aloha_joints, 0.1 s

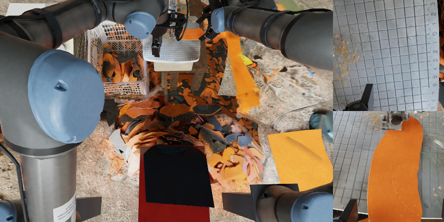R joints -76 -137 -81 -43 127 -77, 719 -174 12, -3 61 -79, 100 5 0, 87. L joints -111 -131 -78 -61 90 77, 623 3 25, -1 0 -100, -99 16 1, 68. Camera 74 -9 758, 35 -2 -94, -2 -100 1
[-1.940, -2.286, -1.369, -1.059, 1.571, 1.348, 0.78, -1.319, -2.395, -1.420, -0.753, 2.220, -1.339, 0.99]

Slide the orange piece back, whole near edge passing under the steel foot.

[-1.940, -2.286, -1.369, -1.059, 1.571, 1.348, 0.78, -1.319, -2.395, -1.419, -0.755, 2.221, -1.340, 0.90]
